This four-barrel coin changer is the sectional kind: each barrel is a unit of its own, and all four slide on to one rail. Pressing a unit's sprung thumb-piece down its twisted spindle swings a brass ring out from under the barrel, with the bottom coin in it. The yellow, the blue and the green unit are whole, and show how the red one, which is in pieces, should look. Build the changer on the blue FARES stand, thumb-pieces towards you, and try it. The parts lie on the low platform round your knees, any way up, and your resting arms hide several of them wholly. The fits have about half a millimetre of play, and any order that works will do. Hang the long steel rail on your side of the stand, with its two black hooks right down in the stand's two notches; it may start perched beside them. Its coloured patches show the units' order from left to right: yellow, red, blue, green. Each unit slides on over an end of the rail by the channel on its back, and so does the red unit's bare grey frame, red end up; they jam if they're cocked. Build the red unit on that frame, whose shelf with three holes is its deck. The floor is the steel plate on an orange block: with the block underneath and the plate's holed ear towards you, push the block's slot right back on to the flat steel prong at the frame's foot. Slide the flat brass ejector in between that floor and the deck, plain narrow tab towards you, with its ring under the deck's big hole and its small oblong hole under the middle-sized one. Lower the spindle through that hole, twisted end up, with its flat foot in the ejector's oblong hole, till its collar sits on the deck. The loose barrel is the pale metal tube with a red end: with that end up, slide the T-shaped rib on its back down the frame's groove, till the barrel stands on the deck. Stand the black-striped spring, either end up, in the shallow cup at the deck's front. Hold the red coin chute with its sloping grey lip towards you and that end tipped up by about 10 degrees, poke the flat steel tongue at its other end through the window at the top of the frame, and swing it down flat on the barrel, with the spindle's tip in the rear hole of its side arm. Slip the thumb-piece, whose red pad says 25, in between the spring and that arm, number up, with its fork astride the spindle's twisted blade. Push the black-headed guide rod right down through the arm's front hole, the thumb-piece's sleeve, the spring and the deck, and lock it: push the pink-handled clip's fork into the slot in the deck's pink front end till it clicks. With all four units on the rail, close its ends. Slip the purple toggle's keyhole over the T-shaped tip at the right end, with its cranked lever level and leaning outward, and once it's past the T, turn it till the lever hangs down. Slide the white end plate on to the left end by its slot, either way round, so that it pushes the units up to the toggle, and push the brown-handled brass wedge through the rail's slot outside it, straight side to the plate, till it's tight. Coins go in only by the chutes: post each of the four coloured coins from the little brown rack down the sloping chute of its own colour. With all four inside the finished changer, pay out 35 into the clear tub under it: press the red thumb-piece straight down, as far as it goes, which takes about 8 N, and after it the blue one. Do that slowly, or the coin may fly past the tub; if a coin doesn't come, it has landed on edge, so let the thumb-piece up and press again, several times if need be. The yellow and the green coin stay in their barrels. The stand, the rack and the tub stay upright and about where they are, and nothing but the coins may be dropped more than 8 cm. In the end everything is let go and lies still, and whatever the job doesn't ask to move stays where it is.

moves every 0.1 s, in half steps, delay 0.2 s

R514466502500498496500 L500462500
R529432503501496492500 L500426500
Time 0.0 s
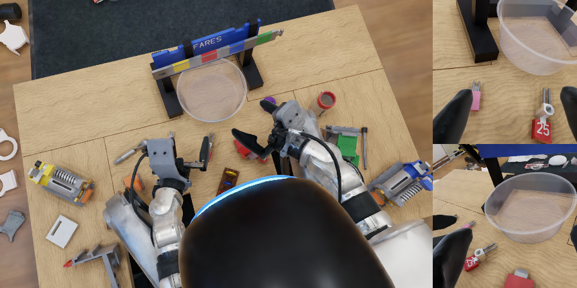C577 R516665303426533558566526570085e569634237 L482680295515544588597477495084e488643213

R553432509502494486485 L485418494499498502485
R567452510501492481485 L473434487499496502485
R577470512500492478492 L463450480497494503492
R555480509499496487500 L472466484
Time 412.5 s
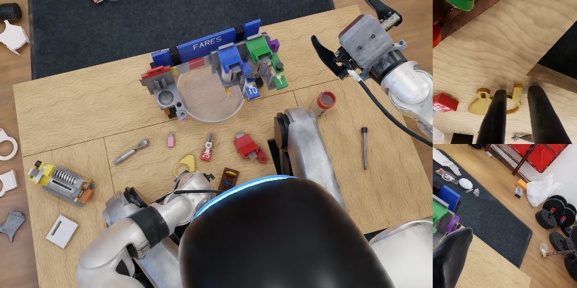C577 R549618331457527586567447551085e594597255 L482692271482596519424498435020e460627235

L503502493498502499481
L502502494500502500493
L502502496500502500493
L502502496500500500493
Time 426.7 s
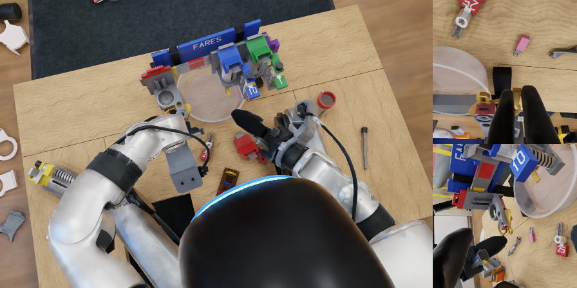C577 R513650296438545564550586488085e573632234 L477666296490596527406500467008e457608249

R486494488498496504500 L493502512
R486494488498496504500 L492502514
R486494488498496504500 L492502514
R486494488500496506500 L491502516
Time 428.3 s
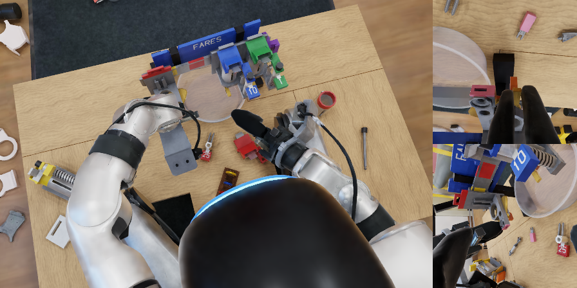C577 R513650296438545564550586488085e573632234 L474667303491596527405500467008e463606254

R486494488500494504500
R486494488500496504500
R486494488500496504500
R486496486498496504500
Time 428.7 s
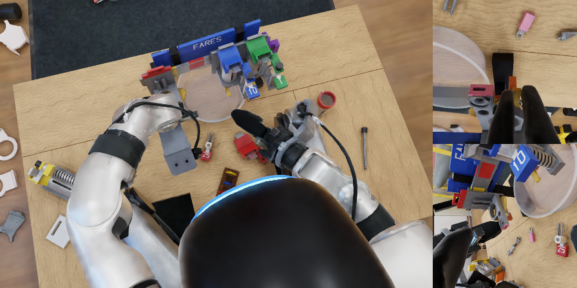C577 R513650296437545564550586489085e573632234 L474667303490596527406500467008e463606254

R488496487498496504500
R488496487498496504500
R486496486498496504500
R486494488498496504500
R486494488498496504500
R486494488498496504500
R486494488500496506500
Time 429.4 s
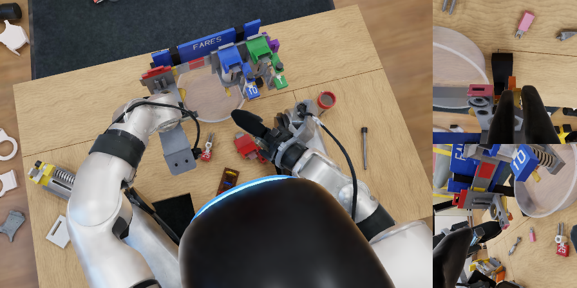C577 R513650296438546564550586488085e573632234 L474667303490596527406500467008e463606254

R486494488500496506500
R486494488500496506500
R488496487
R488496487
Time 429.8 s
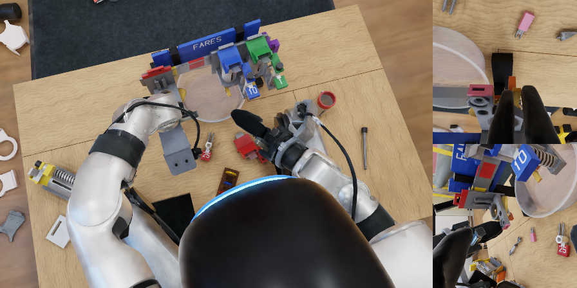C577 R513650296437545564550586488085e573632234 L474667303490596527406500467008e463606254

R486496488
R486494488
R486494488
R487494488
R487494488
R486494488 L499500502
R487494488 L498500506499502497493
R487494488 L494498508
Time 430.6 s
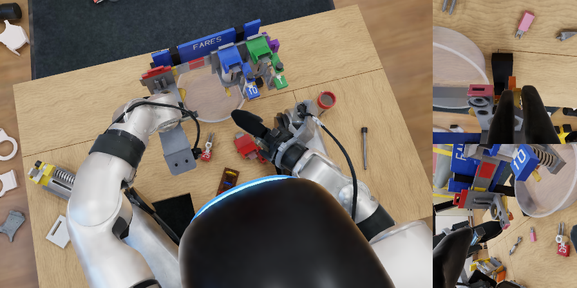C577 R513650296437545564549586488085e573632233 L474667304491596527405500467008e464606255

R486494488 L493498508
R487494488 L491500505
R487494488 L492500503
R487494488 L493500501
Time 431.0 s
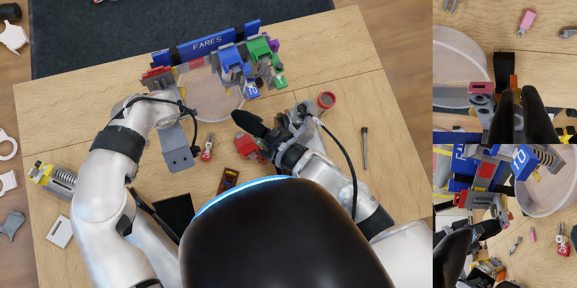C577 R513650296437545564549586488085e573632233 L474667305492596526405501469008e465605255

R487494488 L495500502
R486494488 L493500501
R487496488 L493498501
R492498493 L496500500
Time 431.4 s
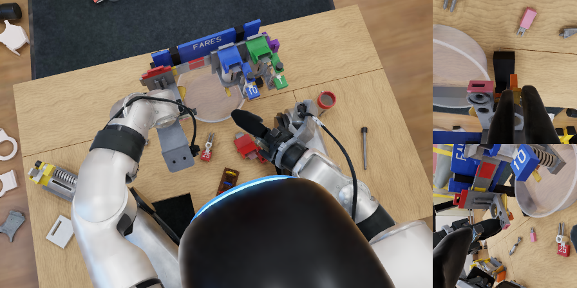C577 R512649295437544563549587488085e572632233 L474667305492596527405501469008e465605256

R494498493 L496500500
R494498493 L496500500
R494498493 L496500500
R493498495 L496500500
R493498495 L496500500
R493498495 L496500500
R493498495
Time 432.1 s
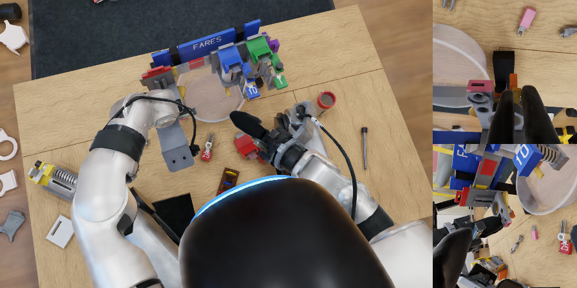C577 R512649295436544563549586488085e572632233 L474667305492596527405501468008e465605256

R493498495
R493498495
R493498495
R497498497
hold
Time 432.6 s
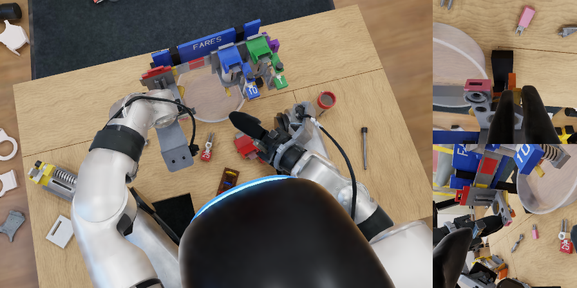C577 R512649294436544563548587488085e572632233 L473667305492596527405501468008e465605256

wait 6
L502500501503500503493
hold
hold
hold
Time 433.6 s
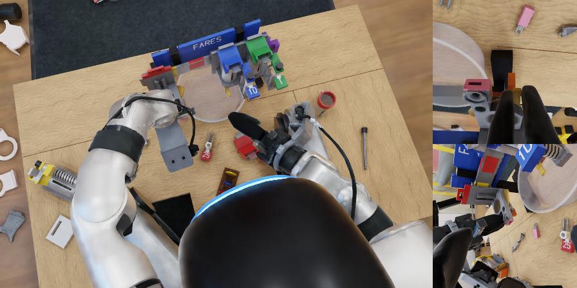C577 R512649294436544563548587488085e572632233 L473667305491596528405500468008e464605255

hold
hold
L501500503500500500514
L499500502500500500508
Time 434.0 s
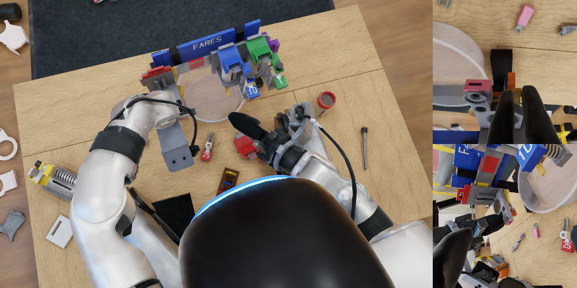C577 R512649294436544563548587488085e572632233 L473667305490596528405499468008e464606255

hold
hold
hold
hold
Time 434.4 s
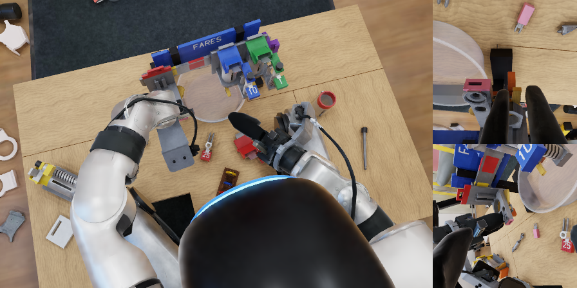C577 R512649294436544563548587488085e572632233 L473667305490595528405499468015e464606255

hold
hold
hold
hold
L505468489
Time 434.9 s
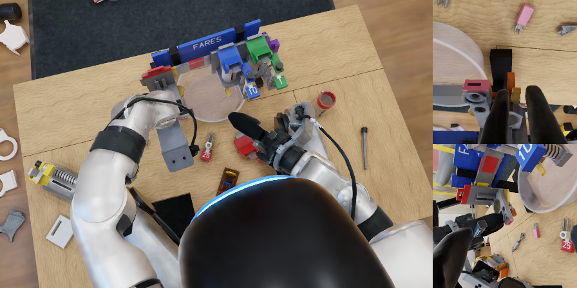C577 R512649294436544563548587488085e572632233 L472666305489595528405499468015e463605254

L506436479499498497500
L504446476497484490517
L498476478495474485517
L484500481492464482510
L477510478492460484500
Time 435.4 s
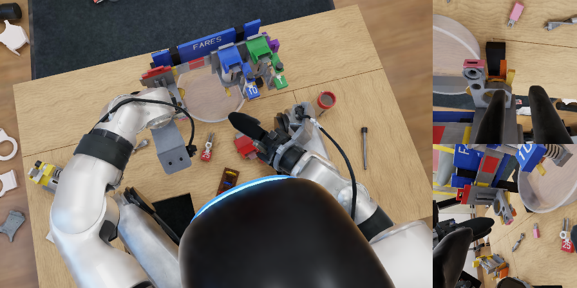C577 R512649294436544563548587488085e572632233 L470659302489596525409501458030e458603252

L473512476490458483500
L469512475489456485500
L475514477490458483500
L475516477492458484500
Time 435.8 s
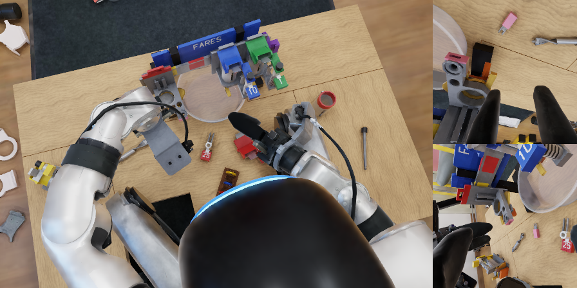C577 R512649294436544563548587488085e572632233 L465661298492598517422505437031e456605249

L478516480494456482500
L483514484496456483500
L487516490498456484500
L488516493498456484500
